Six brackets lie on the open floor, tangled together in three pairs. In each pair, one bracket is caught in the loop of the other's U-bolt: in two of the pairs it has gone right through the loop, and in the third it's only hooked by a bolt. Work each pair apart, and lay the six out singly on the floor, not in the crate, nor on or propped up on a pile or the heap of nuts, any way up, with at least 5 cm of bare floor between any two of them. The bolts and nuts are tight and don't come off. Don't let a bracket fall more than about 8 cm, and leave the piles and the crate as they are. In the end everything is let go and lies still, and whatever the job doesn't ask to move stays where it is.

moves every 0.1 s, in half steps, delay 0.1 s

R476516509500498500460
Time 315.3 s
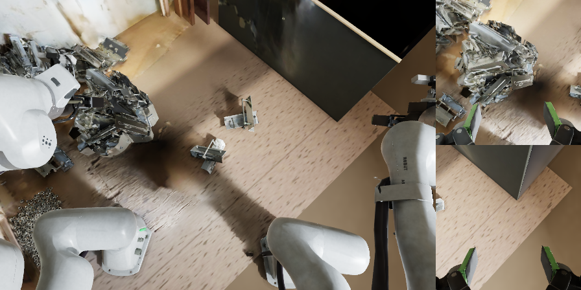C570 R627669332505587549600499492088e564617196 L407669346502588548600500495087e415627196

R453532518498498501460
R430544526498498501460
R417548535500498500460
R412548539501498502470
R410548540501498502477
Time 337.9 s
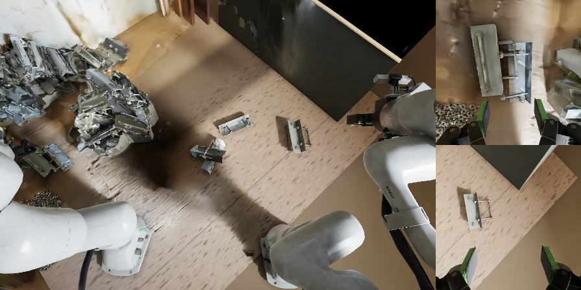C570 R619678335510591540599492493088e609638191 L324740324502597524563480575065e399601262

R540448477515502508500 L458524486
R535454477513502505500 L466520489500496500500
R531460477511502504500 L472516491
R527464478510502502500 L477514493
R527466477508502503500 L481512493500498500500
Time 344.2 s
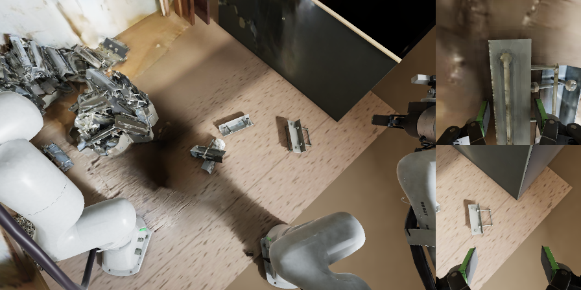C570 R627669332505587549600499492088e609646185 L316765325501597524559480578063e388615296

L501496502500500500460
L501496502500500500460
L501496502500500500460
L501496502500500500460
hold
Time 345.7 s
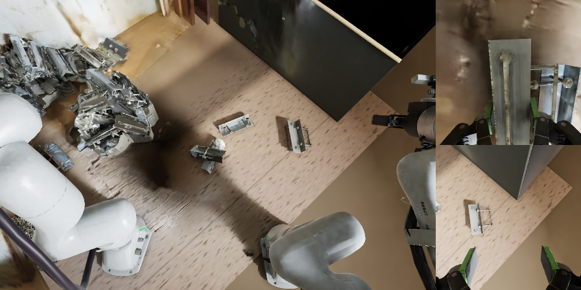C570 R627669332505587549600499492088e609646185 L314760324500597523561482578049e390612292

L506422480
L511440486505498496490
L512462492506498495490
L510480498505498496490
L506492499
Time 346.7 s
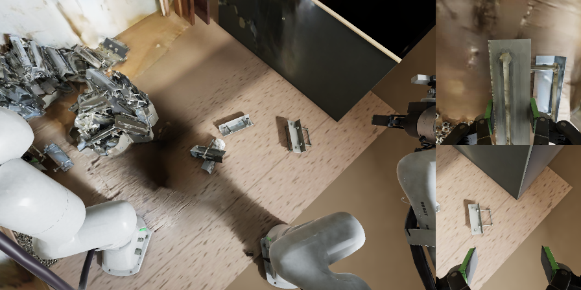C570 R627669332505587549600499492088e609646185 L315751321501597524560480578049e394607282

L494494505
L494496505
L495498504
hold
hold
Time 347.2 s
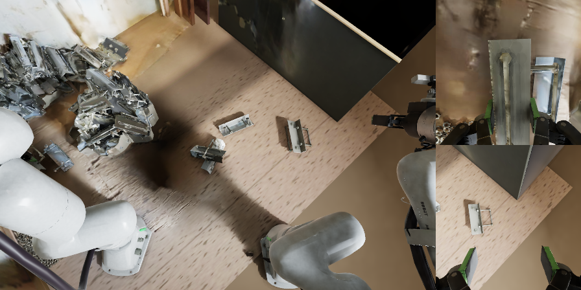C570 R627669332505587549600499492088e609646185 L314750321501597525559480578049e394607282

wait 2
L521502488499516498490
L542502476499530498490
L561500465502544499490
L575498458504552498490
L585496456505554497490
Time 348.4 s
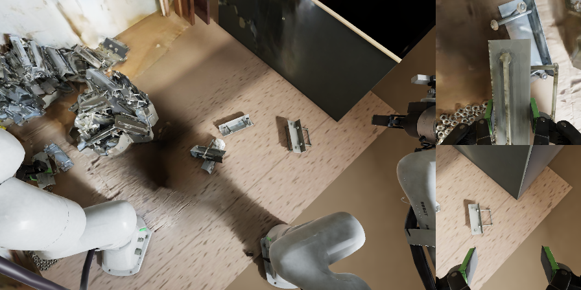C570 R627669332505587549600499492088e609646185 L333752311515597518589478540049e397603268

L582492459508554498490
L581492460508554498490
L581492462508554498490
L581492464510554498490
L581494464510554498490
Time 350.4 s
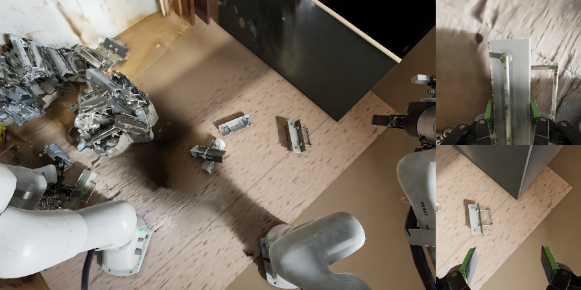C570 R627669332505587549600499492088e609646185 L365761295531595504589472464049e400601257

L489526492
L487520491
L485516492
L484512494
L484510494
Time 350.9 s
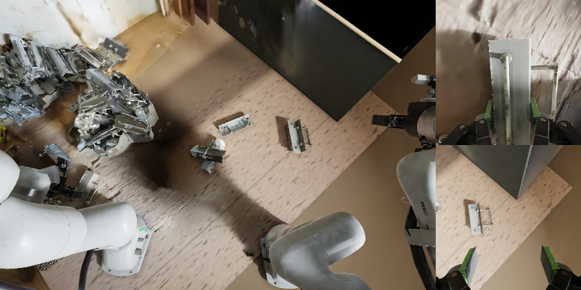C570 R627669332505587549600499492088e609646185 L365762295531595504589472464049e399601261

L486510493
L488510493498502505517
L493508494497502504517
L496504497498500501517
L500502500500500500510
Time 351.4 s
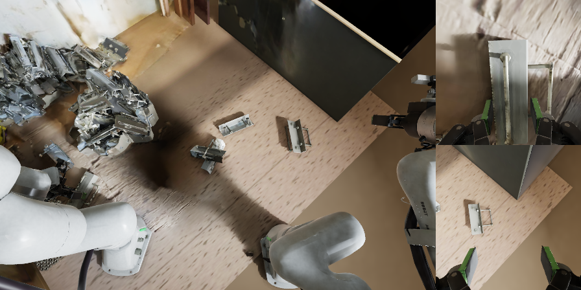C570 R627669332505587549600499492088e609646185 L363763294529596503590474464066e398602263

hold
hold
hold
hold
hold
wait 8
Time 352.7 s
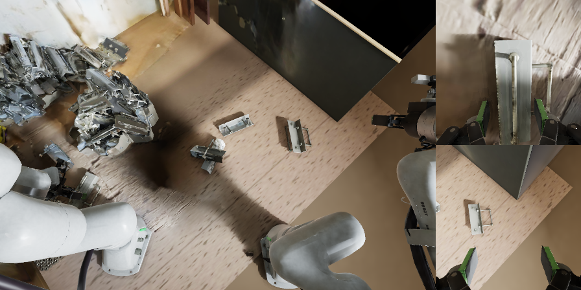C570 R627669332505587549600499492088e609646185 L363764294529596503589474464065e398602263

hold
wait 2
L491470500
L482442500
L487398506504508498522
L496358520511516495522
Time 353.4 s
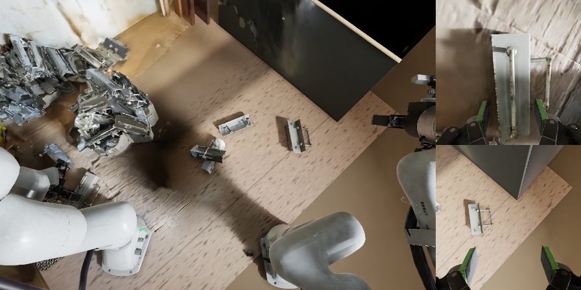C570 R627669332505587549600499492088e609646185 L362761292529596498588473461067e401602256

L522338534517526494520
L547334540517530494506
L574346540515534495500
L589358535512536497500
L599376533508538498500
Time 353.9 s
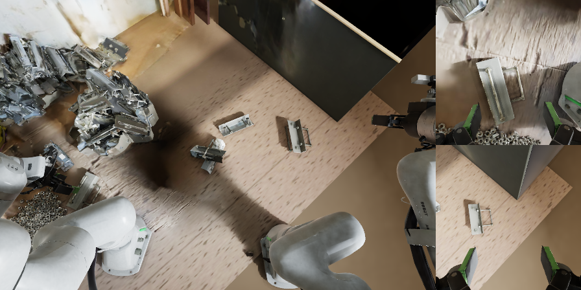C570 R627669332505587549600499492088e609646185 L372735300536593501575471441087e413605228

L609390535508538498500
L608414538505532497500
L602432538505528496500
L593446534503524496500
L567462520501516497500
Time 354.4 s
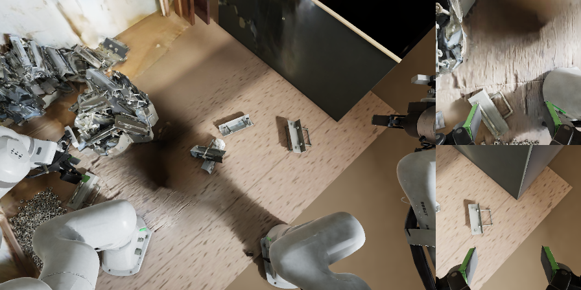C570 R627669332505587549600499492088e609646185 L390720309538592497558473423087e417612213

L564466519498514496500
L568466523500516496500
L580464529500518496500
L563466521499514498500
L562464524499516498500
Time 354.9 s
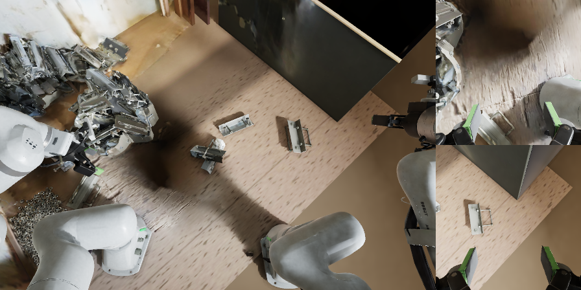C570 R627669332505587549600499492088e609646185 L404717314541591493546473415087e412613212

L565462529500516496500
L572458537500520496500
L556464529498516496500
L557472533496516497500
L561478536496518497500
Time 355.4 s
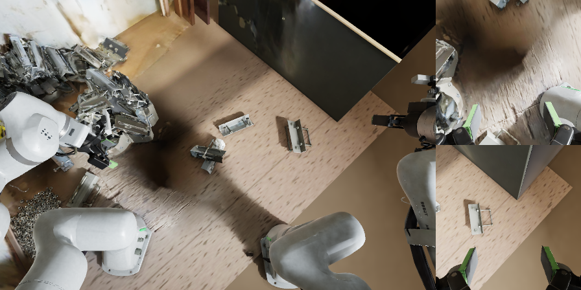C570 R627669332505587549600499492088e609646185 L418713319543589490533474409087e405612215

L571482542496520497500
L553486537497516499500
L556498540497518499500
L559506541496520497500
L570512547496524497500
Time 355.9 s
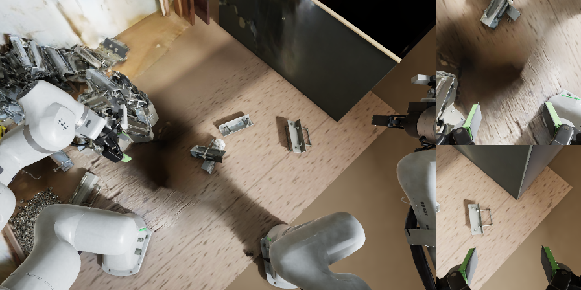C570 R627669332505587549600499492088e609646185 L430712324545588486522474406087e401609222

L554510539496520497500
L555520538496522500500
L558528539496522497500
L568536541498526496500
L552528535496520497500
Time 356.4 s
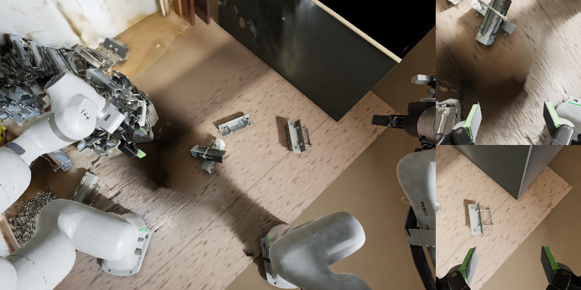C570 R627669332505587549600499492088e609646185 L444718329546586479506473404087e401604238

L554534534496522497500
L557538537496522497500
L568544541498526496500
L552536535497520499500
L555540536497522499500
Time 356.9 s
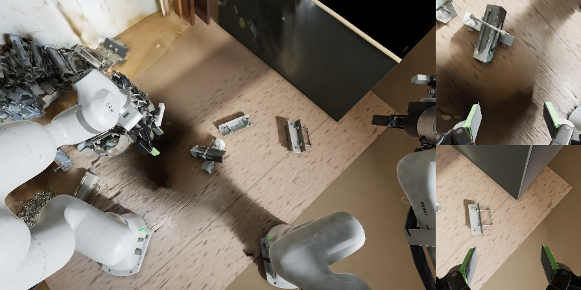C570 R627669332505587549600499492088e609646185 L454725332545585473494473404087e405601253

L560540538496522497500
L571544542497526495500
L557538537496520497500
L560542538496522497500
L564546538496524497500
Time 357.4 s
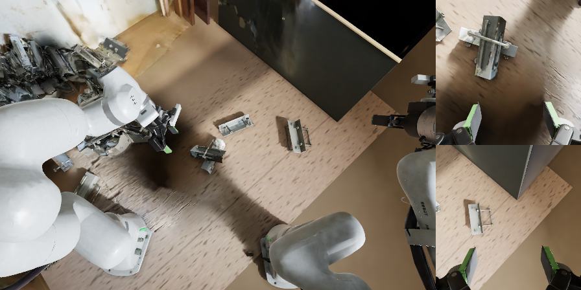C570 R627669332505587549600499492088e609646185 L464732336544583466481472406087e415601268

L571546539497526495500
L562540533496522497500
L556536529495520498500
L548530526495516498500
L544522523494516496500
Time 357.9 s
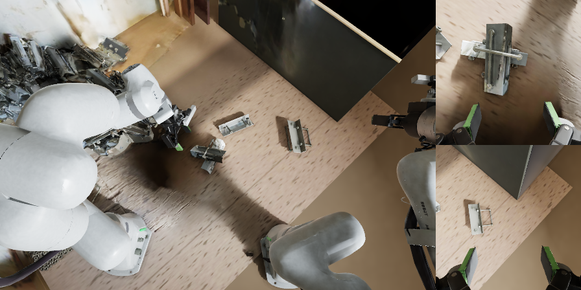C570 R627669332505587549600499492088e609646185 L475741341541583461468473409087e426604281

L542516518494514496500
L535512514494512496500
L532508512494510496500
L528504509494508496500
L526504508494508496500
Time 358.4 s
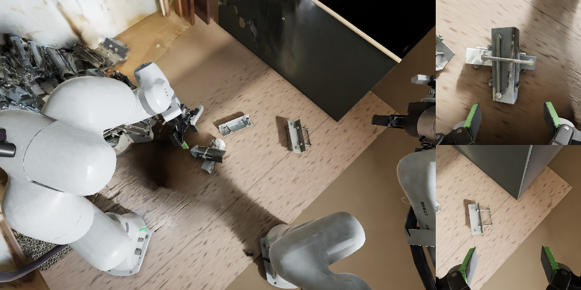C570 R627669332505587549600499492088e609646185 L479744344540582459463473411087e430607287

L526502508496508495500
L528504507496508495500
L522502505495508498500
L517498503495506498500
L514496502495504498500
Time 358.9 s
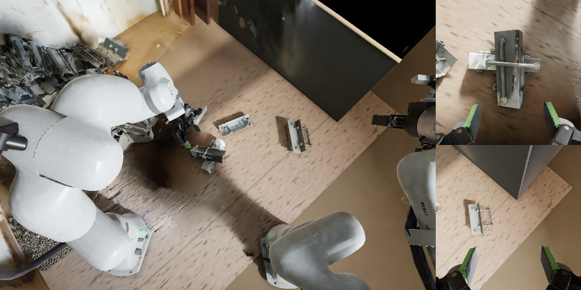C570 R627669332505587549600499492088e609646185 L481746345539582457460473412087e432608289

L512494501495504498500
L511492499495504498500
L511492499495504498500
L507494501
L504498503
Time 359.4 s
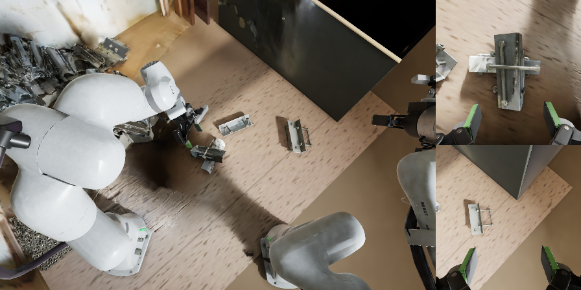C570 R627669332505587549600499492088e609646185 L483745345539580456459472413087e433609290

hold
hold
hold
hold
hold
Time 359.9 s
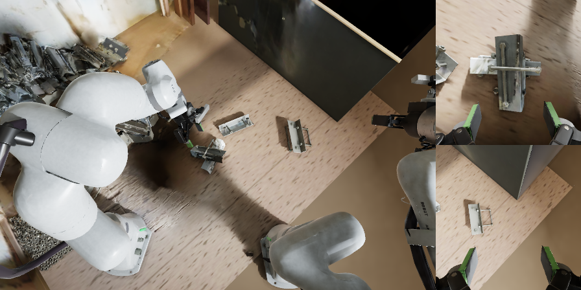C570 R627669332505587549600499492088e609646185 L483745345539580455458472414087e434609291

hold
hold
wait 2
L512522483500500500494
L521542470500500500494
L521544470500498500495
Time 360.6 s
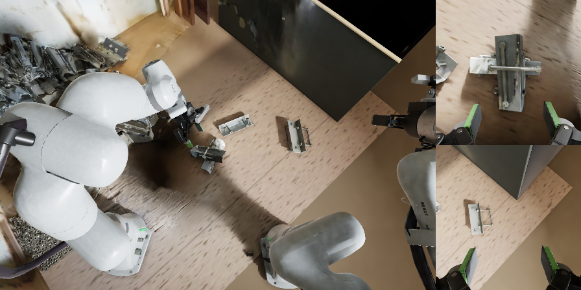C570 R627669332505587549600499492088e609646185 L484746344539580454458471414081e435610291

L525556468
L524558471
L519550475
L517546479
L514538482
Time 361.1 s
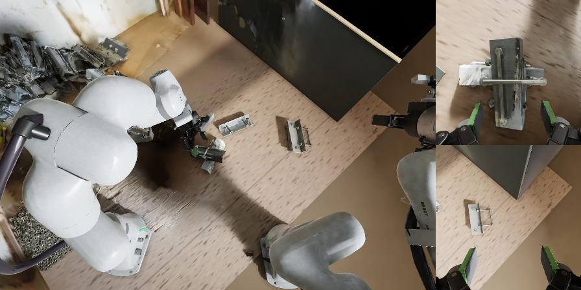C570 R627669332505587549600499492088e609646185 L488754339539579453457470415081e438612293

L513534485
L511530486
L509528487
L508526485
L508526485
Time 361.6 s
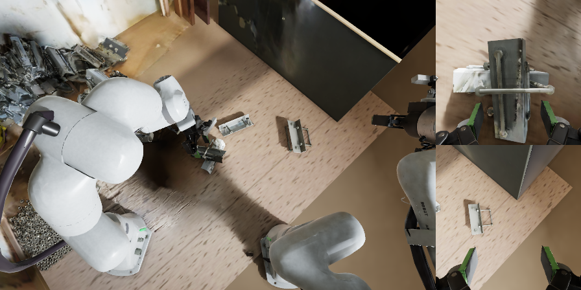C570 R627669332505587549600499492088e609646185 L490758337539579453458470415081e441614295

L508526485
L507522488
L505518491
L502514495
L500510496
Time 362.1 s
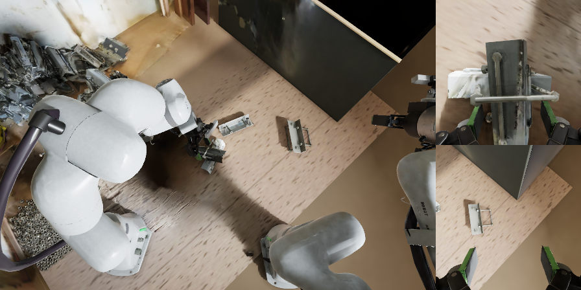C570 R627669332505587549600499492088e609646185 L491760336539580454458471414081e442614295

L499508494
L499504494
hold
hold
L499494503
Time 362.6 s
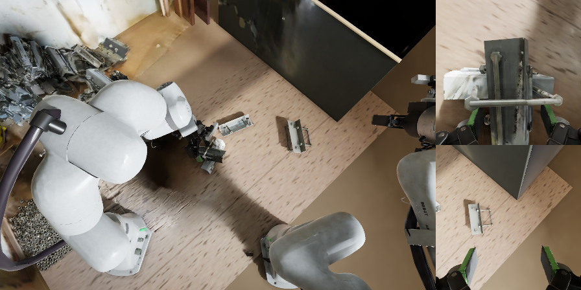C570 R627669332505587549600499492088e609646185 L491762335539580455459471413081e442614295

L499494503
L499494503
L501494502
L502494499
L502494499
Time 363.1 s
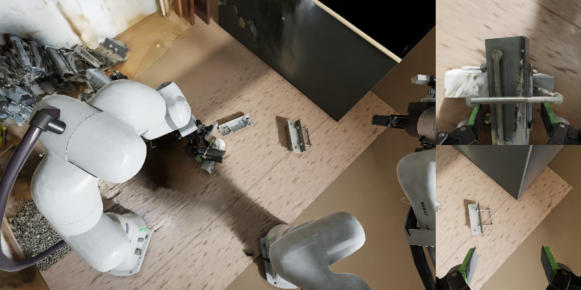C570 R627669332505587549600499492088e609646185 L491762335539580455459472413081e442614296

L502496499
hold
hold
hold
hold
L499500498500500500460
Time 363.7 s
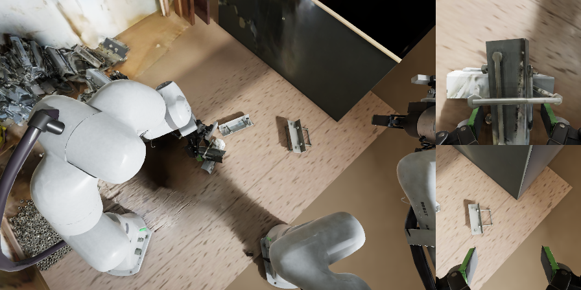C570 R627669332505587549600499492088e609646185 L491761335540580455459472413081e441614295

L499500498500500500460
L499500498500500500460
L499500498500500500460
L499500498500500500460
L499500498500500500460
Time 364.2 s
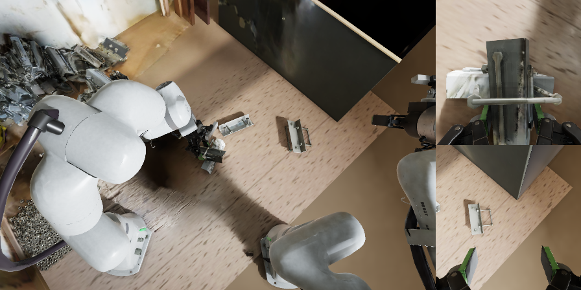C570 R627669332505587549600499492088e609646185 L491761335540580455459472413058e441614295

L499500498500500500460
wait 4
L485488496506502513490
L468476493511504524490
L456466490518506534490
L449454486521504541490
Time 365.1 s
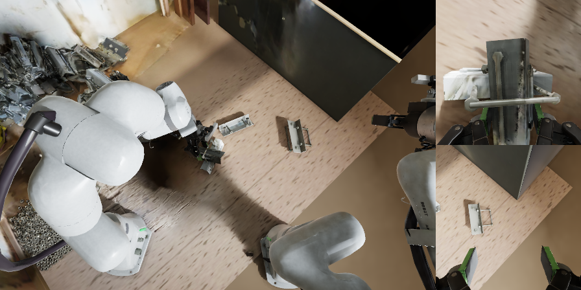C570 R627669332505587549600499492088e609646185 L487760334530586458459472413058e439611291

L449448484523504540490
L449444484523504540490
L451444485525504539490
L452446487525502539490
L471458485526498536490
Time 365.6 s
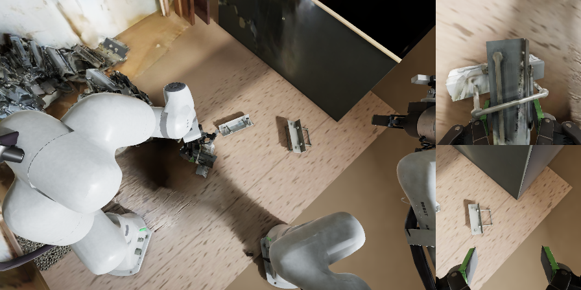C570 R627669332505587549600499492088e609646185 L478753331507594468462473411058e434605281

L490468483530496535490
L508474483530494532490
L518478483532492531490
L525478482532492531490
L525480482532492531490
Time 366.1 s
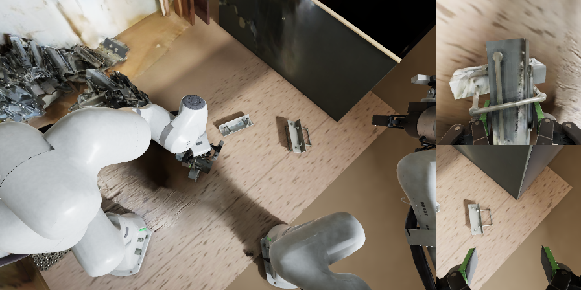C570 R627669332505587549600499492088e609646185 L477750325485598483470480407058e430603273

L537484480530494530490
L546486481527496529490
L556488483527498529490
L565490487527498529490
L572494493527498529490
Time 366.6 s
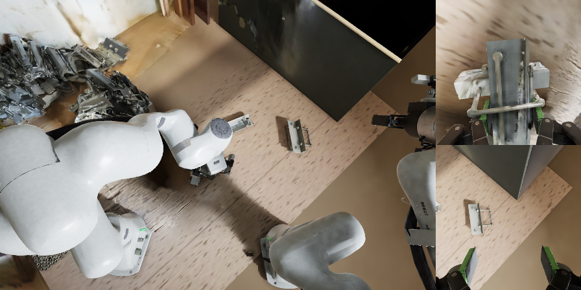C570 R627669332505587549600499492088e609646185 L482749317469595498475490404058e433603270

L578500497527498529490
L556498516524500528490
L532496531523502527490
L515492546522502523490
L500486553522502523490
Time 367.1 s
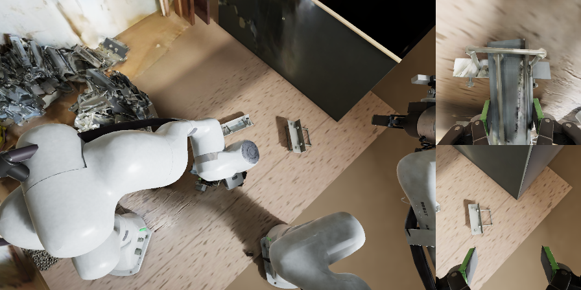C570 R627669332505587549600499492088e609646185 L488749314456589509474497403058e441605271

L498482552521502521490
L496482548521504521490
L503464540518502516490
L511444532515502513490
L515426528512500507490
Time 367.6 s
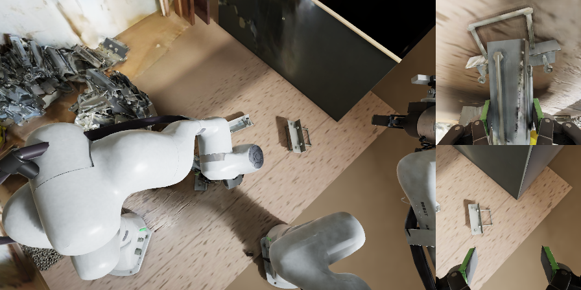C570 R627669332505587549600499492088e609646185 L485746318448584515473501404058e442605271

L517410527511500506490
L518424525510502502490
L518444520507502501490
L517464517507504501490
L516478515505504502490
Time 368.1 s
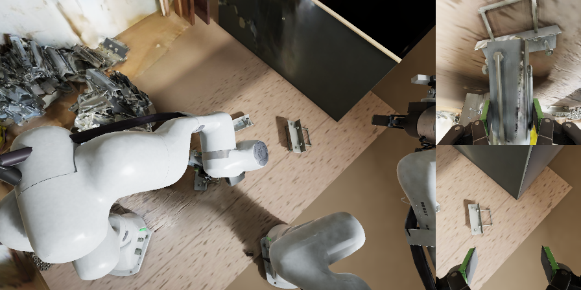C570 R627669332505587549600499492088e609646185 L485736320447583517474503404058e438604269

L515484513504504503490
L514486516
L514486516
L512488516
L509492514
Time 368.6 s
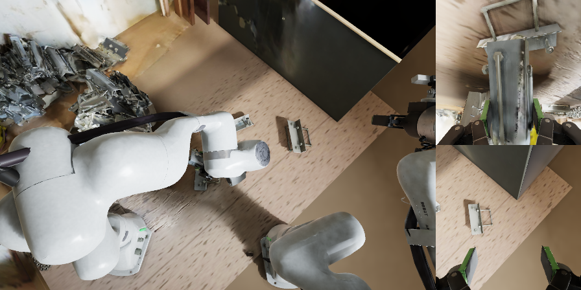C570 R627669332505587549600499492088e609646185 L486735320446582519473504404058e438604268

L504500509
L500504504
L499506503
L500506500
L500506500
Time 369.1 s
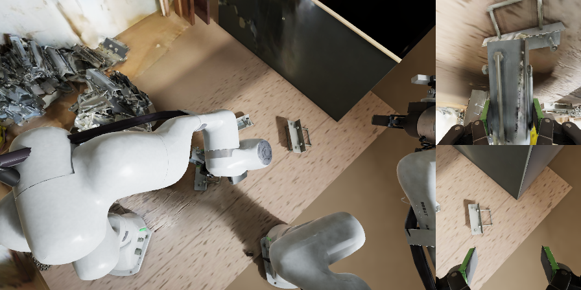C570 R627669332505587549600499492088e609646185 L487734321446582520472505404058e438604268

L502504499
hold
hold
hold
hold
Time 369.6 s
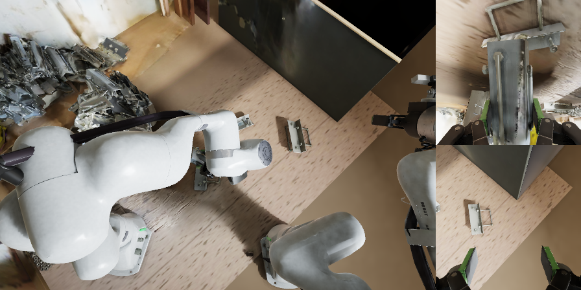C570 R627669332505587549600499492088e609646185 L487735321446582519472504404058e439604269

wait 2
L530510497500494487490
L558518493502490475490
L568522490502486471490
L579528485500482467490
L586534482500480462490
L580532482499480465490
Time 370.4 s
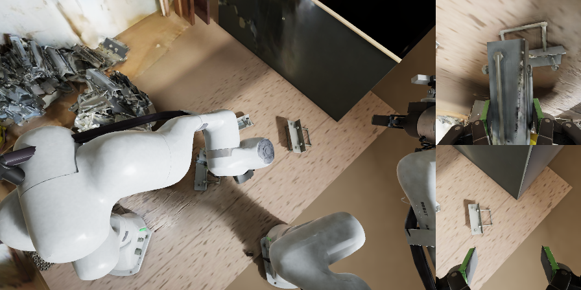C570 R627669332505587549600499492088e609646185 L498737321458589519477510403058e440604269

L584534481501480464490
L590532480500478462490
L583528479499480465490
L587530479501480464490
L592530479502478462490
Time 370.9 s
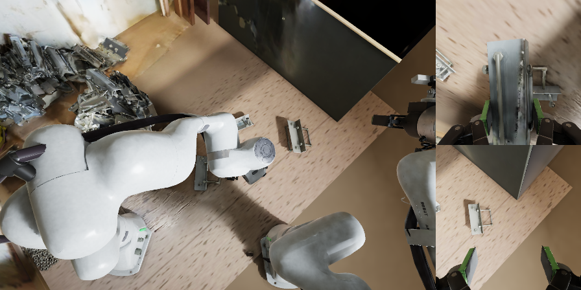C570 R627669332505587549600499492088e609646185 L512742320476595518487515402058e443606270

L583528479502480466490
L585530478503480463490
L589530478502478462490
L581528480504480465490
L582532482505480464490
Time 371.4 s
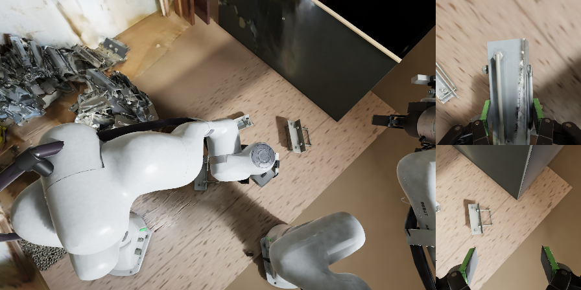C570 R627669332505587549600499492088e609646185 L529748317497598520501520402058e448608272

L584534485507482464490
L576532489506482466490
L565540492505484469490
L553542495504486471490
L545540497503486474490
